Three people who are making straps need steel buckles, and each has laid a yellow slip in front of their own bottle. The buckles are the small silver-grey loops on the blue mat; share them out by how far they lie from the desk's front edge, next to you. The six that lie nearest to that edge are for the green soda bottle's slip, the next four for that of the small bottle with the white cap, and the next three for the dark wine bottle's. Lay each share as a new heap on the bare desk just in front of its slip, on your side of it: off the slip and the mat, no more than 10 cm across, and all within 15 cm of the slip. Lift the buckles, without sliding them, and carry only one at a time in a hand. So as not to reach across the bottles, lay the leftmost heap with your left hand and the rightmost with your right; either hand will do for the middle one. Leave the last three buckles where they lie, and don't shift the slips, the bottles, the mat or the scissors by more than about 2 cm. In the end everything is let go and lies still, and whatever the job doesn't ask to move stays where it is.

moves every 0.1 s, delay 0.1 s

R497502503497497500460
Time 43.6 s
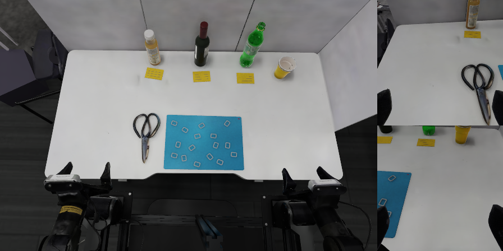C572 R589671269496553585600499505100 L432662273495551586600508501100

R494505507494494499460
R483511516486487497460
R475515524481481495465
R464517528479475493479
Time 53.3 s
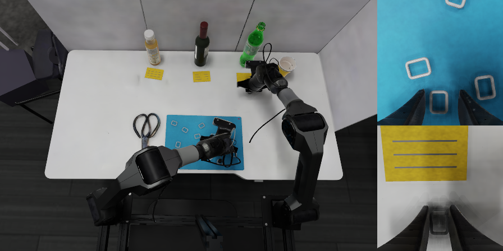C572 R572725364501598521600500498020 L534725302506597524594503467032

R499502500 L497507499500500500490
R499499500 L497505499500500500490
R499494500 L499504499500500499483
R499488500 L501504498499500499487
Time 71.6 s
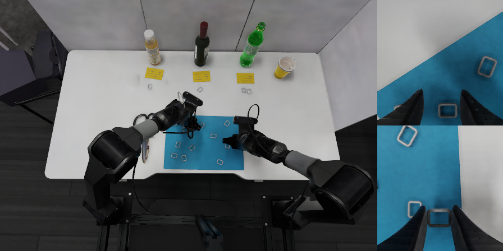C572 R554714304502597525600501491024 L503718323512597520583501444035

R531499576497496498490 L499504488
R531504575497496499490 L501502495
R531511575497496499490 L502500498
R530517575498496500490 L503500498
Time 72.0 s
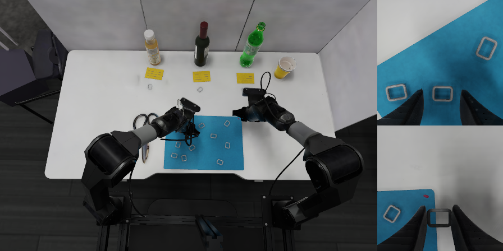C572 R565713334502597525600500494024 L501720319511597520585501447035

R527523567498497500490 L503500498
R524526558498497500490 L502501498
R517523540497498500490 L502501498
R512518527 L502501499
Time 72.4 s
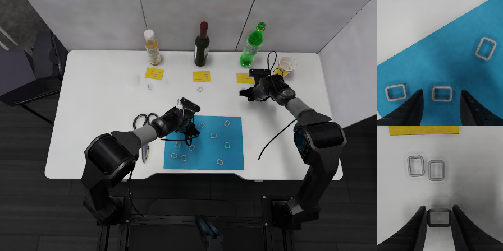C572 R574721354502597524600499497024 L501720319512597520585501447035

R506511513 L502500499
R503506505 L502500499
R502503501 L502500499
R501503500 L502501499
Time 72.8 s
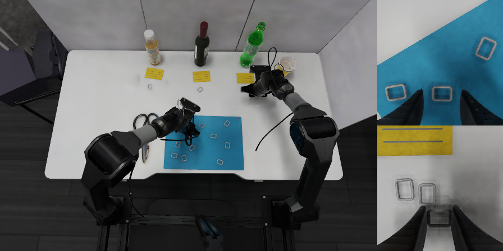C572 R575723357502597523600499498024 L501720319512597520585501447035

R501502500 L502500499
R501502500 L502500499
R501503500 L502500499
R501503500 L502501499
R501502500 L501501499
R501502500 L502500499
R501503500 L502501499
R501503500 L501500499
R501502500 L501500499
R501503500 L501501499
R501503500 L501501499
R501502500 L501501499
R501503500 L501501498
R501503500 L501501499
R501503500
R501502500
R501502500
R501502500
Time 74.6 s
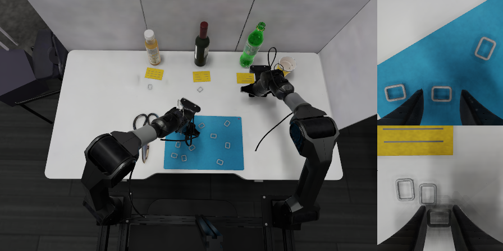C572 R575723357501597522600499498024 L501720319512597520585501447035

hold
hold
hold
hold
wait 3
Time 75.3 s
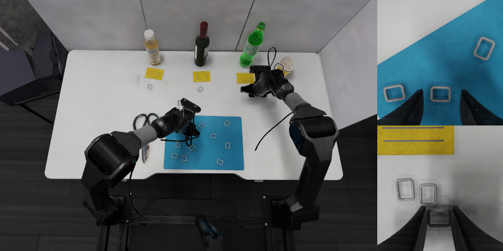C572 R575723357501598522600499498024 L502720318512597520585501447035

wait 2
R500504500 L500507500
R500508500 L499515501500501501500
R500509500 L499520501
R500508501 L498524500
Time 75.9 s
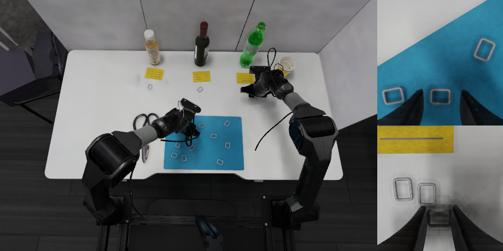C572 R575725357501598520600499498024 L502722319512597521584501446035

R500505502502500500514 L498521499
R500503502502500500507 L498516500
R500500501 L498509500500499500492
R500497501 L499505500500499500492
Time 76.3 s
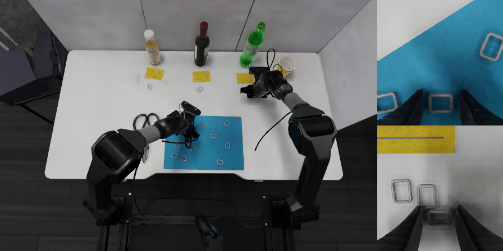C572 R575726357501598521600499498031 L501726319512597521583502445033

R499488499 L499504500499499500483
R499478498 L501504499499499500487
R495472491501496500500 L501503498499499500492
R491468485501493500500 L501503498499499500492
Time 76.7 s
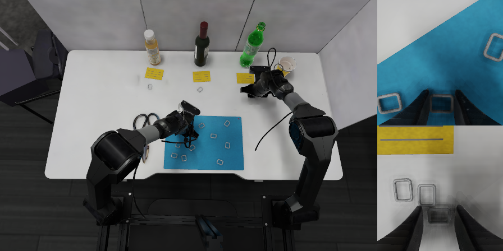C572 R575723357501598521600499498031 L501726319512597522583502445024

R482474467500485500500 L501502498499499500492
R472480451500478500500 L501500498
R463488436500471500500 L501493498
R458492432502468501500 L501487498
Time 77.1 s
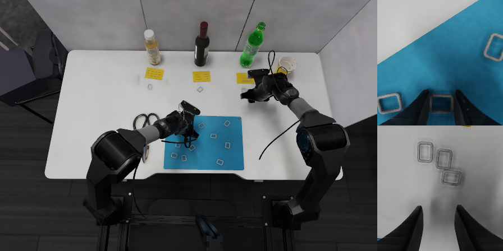C572 R569715342497598518598499519031 L501726319512597522583502445024

R456495430503466502500 L504477505499500499490
R456496429503466502500 L507470512500501499490
R457497428503466502500 L516470530502504497490
R457497428503466502500 L521473545503505496490
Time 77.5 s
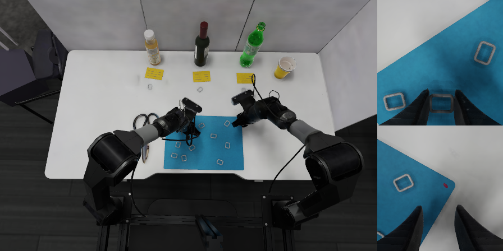C572 R557714320490598516586501551031 L503719321513597522582502443024

R458503428503466502500 L525483556504507496490
R458508428503466502500 L526495560503508497490
R463512435503470502500 L527507560503509497490
R468514443503473502500 L528514560503510497490
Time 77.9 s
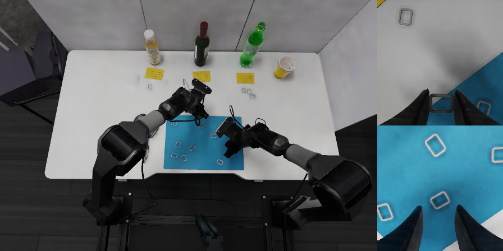C572 R542716293483598510556502583031 L515714343521594527576502435024

R477511460503481502500 L524518553502509497490
R483508473502487502500 L521520547502508497490
R490504487502494502500 L514516532501505497490
R495502494501497501500 L509512521500503498490
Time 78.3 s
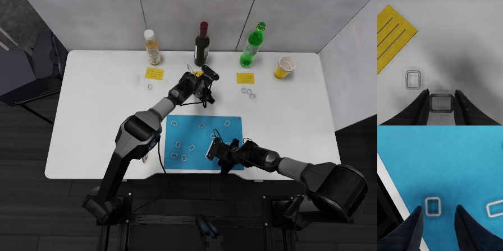C572 R536719283480598508541501591031 L523720359527592529570502428024

R499502497 L504507510
R499502498 L502503505
R499502498 L500501502
R499502498
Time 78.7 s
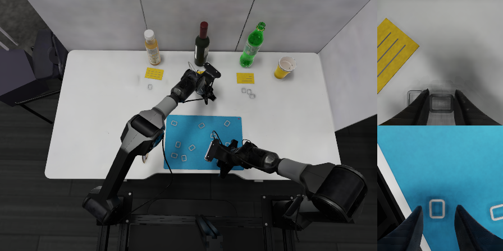C572 R536719283480598508540501591031 L524722362528592529569502427024

R499502498
R499502498
R500502498
R500501498
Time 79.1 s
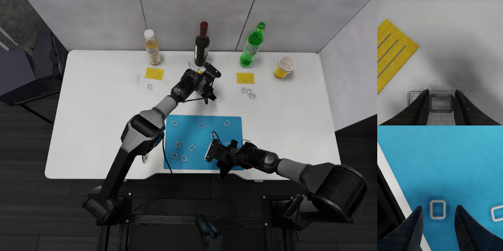C572 R536719283479598508540501592031 L525722362528592528569502427024

R501501499
hold
hold
hold
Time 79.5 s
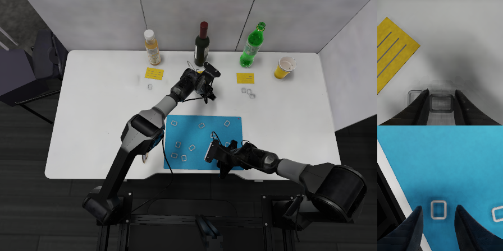C572 R536719282479598508540501592031 L524722362528592528569501428024

R501509499 L500504500
R501517499 L500508500
R501522500 L500509500
R500522500 L500509500
R500517501 L500506500500500500514
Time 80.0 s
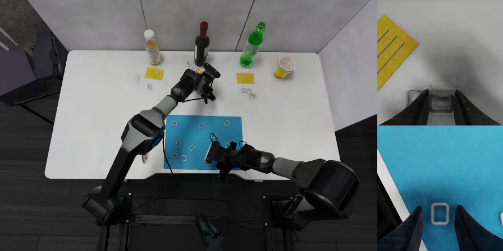C572 R536725282480598508539501592031 L524724362528592527569500427024

R500512501 L500504500500500500507
R500507502501500501492 L500500500
R500505502501500500492 L500496501
R500505502501500500483 L499489500
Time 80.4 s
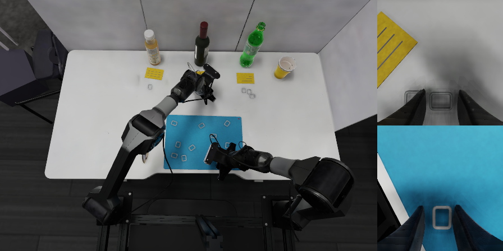C572 R536726281479597507539502592025 L524724362528592527569500427031

R500504503501501500486 L499482499
R501504505502501500492 L496477493500498500500
R501504506502501500493 L494473487500496500500
R501502506502501500493 L486477470499491500500
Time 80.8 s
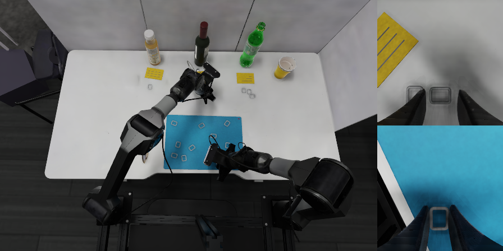C572 R535726280479598506538502592019 L523721360527593526569500428031

R501501506 L480483455498487501500
R501494506 L475490442498483502500
R501487505 L473493436498481502500
R505476513501504500490 L471495434498479502500
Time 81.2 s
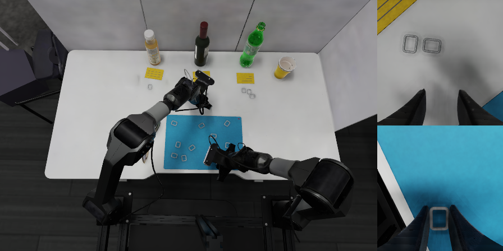C572 R535726281479598507538501592019 L515716344521595525579499439031

R507466519501508500490 L470496433498479502500
R516465538500516500490 L470501433498479502500
R524468554500524500490 L470506432497479502500
R531477567500530500490 L473511440498481501500
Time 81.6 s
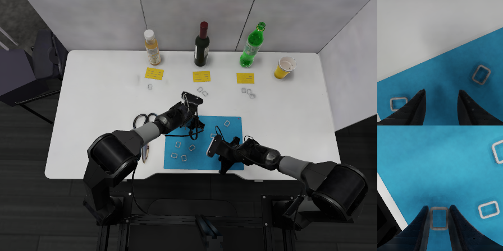C572 R539716291480597511552501586018 L502715319508597525593502463031

R533484572500532500490 L476513447498484501500
R535492574500533499490 L483511463500489500500
R536498573499534499490 L489508475500492499500
R536500573499534499490 L496504487501496499500
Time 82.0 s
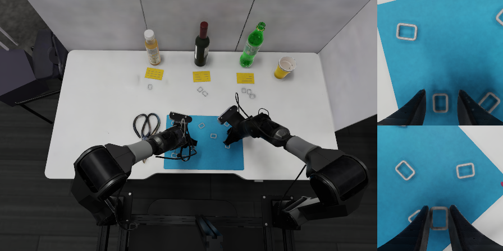C572 R549713315485597518579501561018 L494719304502597523597503478031

R537500573499534499490 L499501494
R537505573499534499490 L501499498
R537511573499535499490 L501499498
R534517564499531499490 L500499498
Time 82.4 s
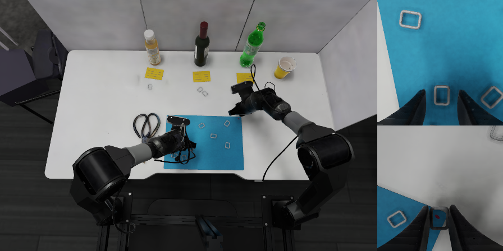C572 R559716341493597522596501527019 L494720303502597523598503480031

R531520556499528499490
R523517539499520499490
R517512526499515499490
R511504513499508499490
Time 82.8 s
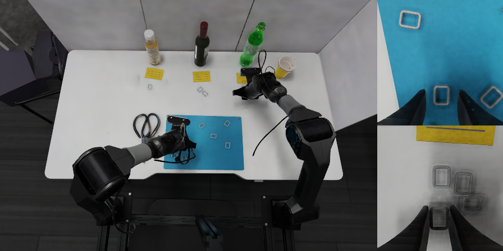C572 R566723355499597522600500503019 L494720303502597523598503480031

R507499507500504499490
R505496503
R505496502
R505496502
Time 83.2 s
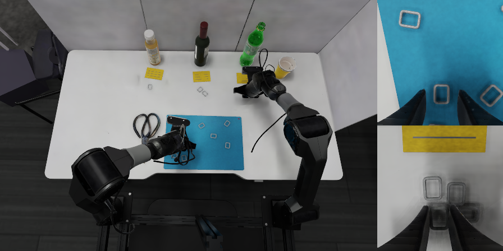C572 R567725357500598522600500499019 L494719303503597524598503479031

R504496502
R504496502
R504496502
R504496502
R504496502
R504496501
R502497501
